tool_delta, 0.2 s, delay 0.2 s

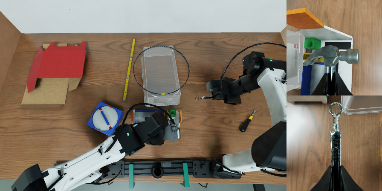R 296 667 254, -42 91 0, 0 0 100, 10. L 70 689 132, 52 80 30, 5 33 -94, 10. Camera 820, -2 93 37, 100 2 0

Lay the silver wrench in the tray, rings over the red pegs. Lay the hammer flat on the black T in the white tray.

R500500500500500500490 L501511512498504506490
